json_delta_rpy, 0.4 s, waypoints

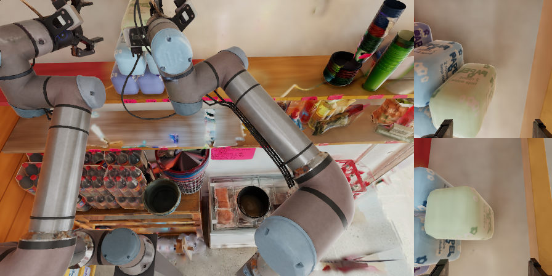R 513 137 735, 93 25 -28, 29 -1 96, 87. L 509 310 739, 86 -43 -27, 29 -1 96, 88. Camera -160 0 1096, 57 0 -82, -2 -100 -1

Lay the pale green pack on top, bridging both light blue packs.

{"done": true}
